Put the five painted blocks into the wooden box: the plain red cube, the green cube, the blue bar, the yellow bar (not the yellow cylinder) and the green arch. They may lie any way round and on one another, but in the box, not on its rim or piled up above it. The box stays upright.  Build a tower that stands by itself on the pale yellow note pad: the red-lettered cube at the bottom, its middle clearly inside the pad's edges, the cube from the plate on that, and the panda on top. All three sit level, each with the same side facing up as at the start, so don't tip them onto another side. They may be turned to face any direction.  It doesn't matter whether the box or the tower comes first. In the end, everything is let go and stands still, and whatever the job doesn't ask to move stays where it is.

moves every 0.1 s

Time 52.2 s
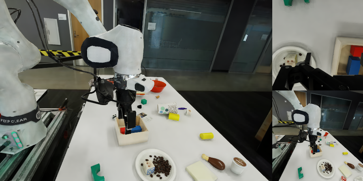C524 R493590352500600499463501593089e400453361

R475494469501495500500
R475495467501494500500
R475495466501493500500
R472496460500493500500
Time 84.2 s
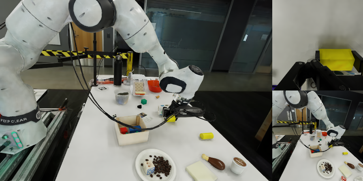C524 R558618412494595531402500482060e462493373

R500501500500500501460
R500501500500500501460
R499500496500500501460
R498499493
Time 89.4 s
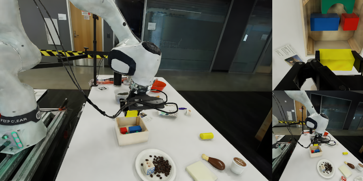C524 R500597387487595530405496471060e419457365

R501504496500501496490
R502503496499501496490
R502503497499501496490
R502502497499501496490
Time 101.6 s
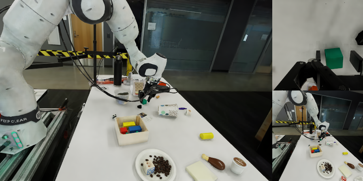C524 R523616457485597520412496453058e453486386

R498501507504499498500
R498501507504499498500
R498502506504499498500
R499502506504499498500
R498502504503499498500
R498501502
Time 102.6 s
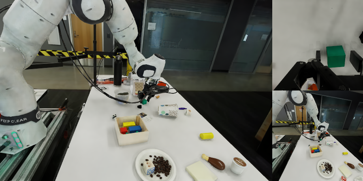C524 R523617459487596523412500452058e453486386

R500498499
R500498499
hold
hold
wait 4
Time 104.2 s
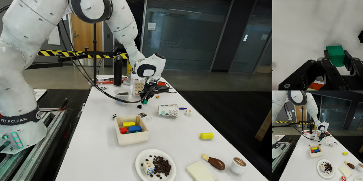C524 R523615458487596523412500452030e452484385

R497436472499501500490
R493425467500503500490
R486440460499504500490
R480459455499503500490
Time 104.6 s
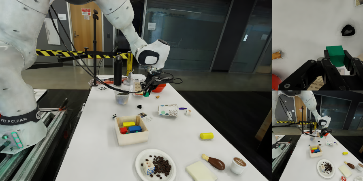C524 R523596449488596524411500455030e444474379

R476477452499503500490
R480490464
R481496464499502500490
R483497463499502499490
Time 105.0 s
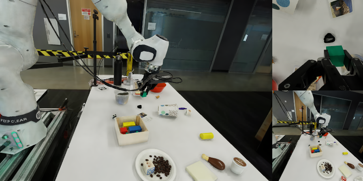C524 R517592437487596523409498458030e436467375

R483498459500503499490
R489497467500503498490
R490496465500503497490
R490496463500503497490
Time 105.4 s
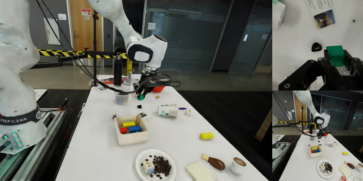C524 R512592426486596524408496460030e431463372

R488497458500503496490
R492497466500503496490
R492497464500503496490
R491496463500503496490
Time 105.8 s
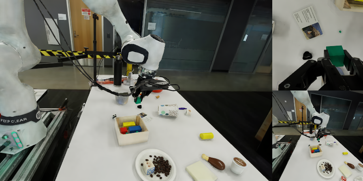C524 R508593415487596524407496463030e425460369

R490496457500503496490
R494496465500503496490
R493497464499503496490
R493498463499503496490
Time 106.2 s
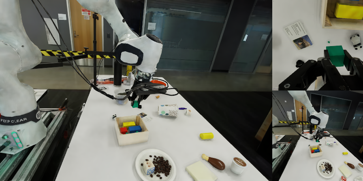C524 R504593404487596525406497465030e420458368

R492499461499503496490
R494498466500503496490
R496502471500503496490
R499505477500502496490
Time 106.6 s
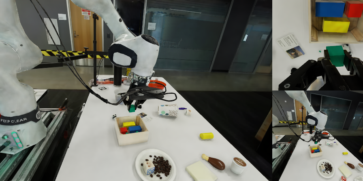C524 R500593395488596525405497468030e416456366

R500508481499502497490
R502508485499502497490
R504507487499501497490
R505506489500501497490
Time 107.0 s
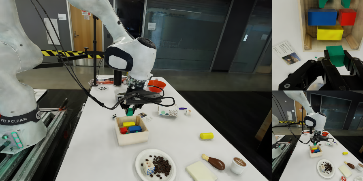C524 R498596390489596525405497470030e415456366

R506505490500501497490
R507505490500501497490
R507506490500501497490
R507506491500501497490
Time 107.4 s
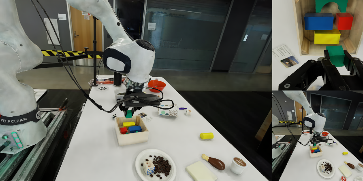C524 R497597387489596525405497470030e415456365

R508504493500501497490
R509503495499500497490
R510502497499500497490
R510502498499500497490
R510502498499500497490
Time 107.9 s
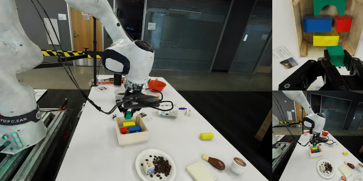C524 R497598386490596525404497471030e415456365

R510502498499500497490
R508502499
R506502499
R504502500
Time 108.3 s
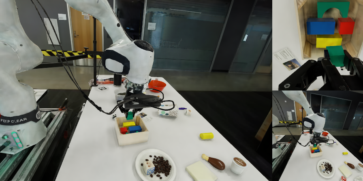C524 R498598386492597525404499471030e416456365

R503501501
R502500502
R502500502
R502499501
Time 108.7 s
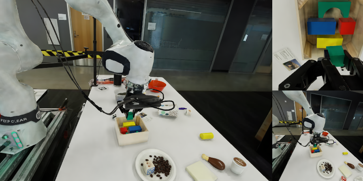C524 R499599386492597525404499471030e416456365

hold
hold
hold
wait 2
R500510501
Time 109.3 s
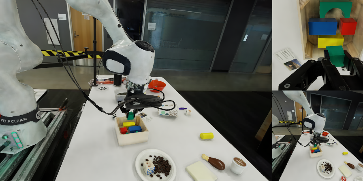C524 R499598386492597525404500471030e417457365

R501517502
R502522503
R502523503
R503520503
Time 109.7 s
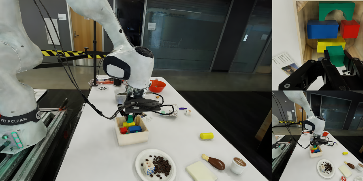C524 R499604386491597524404499471030e421458365

R504516503
R504513503
R504511503
R503508503
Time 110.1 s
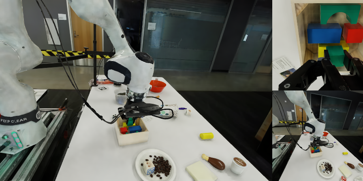C524 R499608386491597524404498471030e425460364

R500504503
R497501502
R497501502
R497501502
R497501502
R497501502
R497501502
R497501502
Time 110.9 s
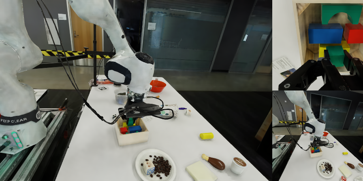C524 R500608387491597524404499471030e425460364

R496501502
R496501501
R496501501
R496501501
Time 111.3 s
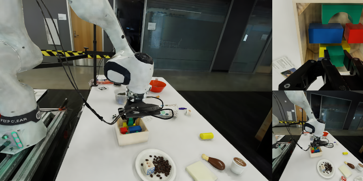C524 R500608387492597525404500471030e425460364

R496501501
R496501501
R496501501
R496501500
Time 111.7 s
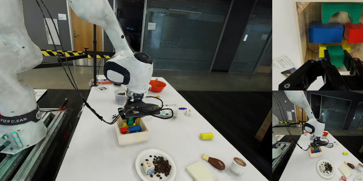C524 R500608387492597525404500471030e425460365

R497501500
R497501500500500501516
R497500500500500501516
R497500500500500501516
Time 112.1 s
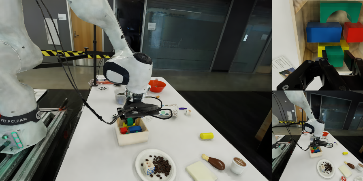C524 R499608387492597525404499471037e425460365

R500499499500500500509
R504474493
R505451486
R514449475499505500500
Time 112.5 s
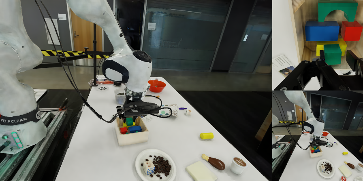C524 R499605386492597525404500471046e422459365

R520454466497509501500
R525465460496512503500
R519479469496510504500
R521489469496511505514
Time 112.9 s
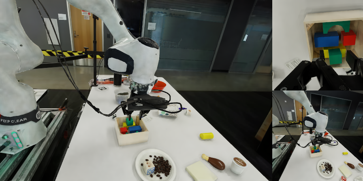C524 R505595377496597523402500480048e417457363

R524494467496512505514
R530497463495514506510
R526498468496511505500
R528500466496512505500
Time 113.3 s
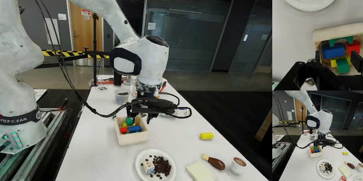C524 R511594368497598520400499491060e420458361

R529500464496513505500
R532499460495514505500
R527499467496511505500
R528499465496512505500
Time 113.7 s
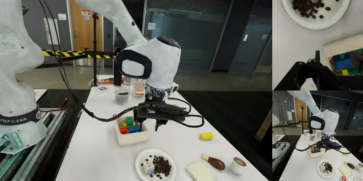C524 R519595359498599517400498502060e425460359

R529499463496513505500
R532499458495515505500
R526499465496512505500
R527500464496512505500
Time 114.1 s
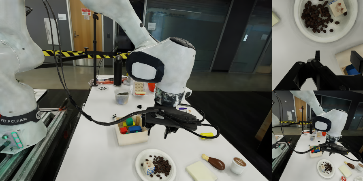C524 R527595350499599515401497514060e431463357

R529500462495513505500
R532499457494515504500
R527499463495512504500
R527499462495512504500
